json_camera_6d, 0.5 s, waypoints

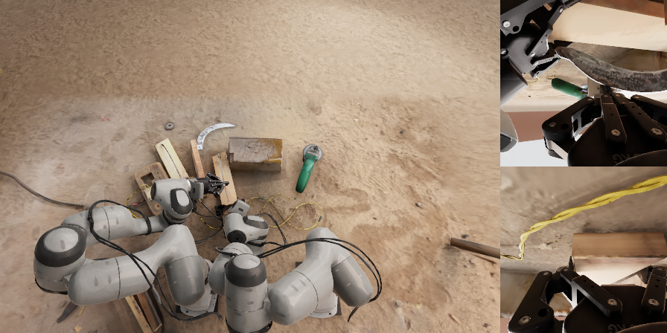R -104 172 1292, -17 -28 94, -97 23 -10, 82. L -112 80 1211, 75 -4 66, -44 -78 45, 0. Camera 1220, -2 -49 -87
{"right": {"position": [-0.104, 0.172, 1.292], "rotation": [0.188, 0.932, 0.311, -0.968, 0.230, -0.102], "gripper": 0.082}, "left": {"position": [-0.112, 0.080, 1.211], "rotation": [-0.499, 0.626, 0.599, -0.441, -0.778, 0.447], "gripper": 0.000}}

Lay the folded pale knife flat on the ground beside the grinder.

{"right": {"position": [-0.105, 0.172, 1.292], "rotation": [0.186, 0.935, 0.301, -0.969, 0.225, -0.101], "gripper": 0.041}, "left": {"position": [-0.112, 0.085, 1.212], "rotation": [-0.501, 0.629, 0.595, -0.448, -0.776, 0.443], "gripper": 0.000}}
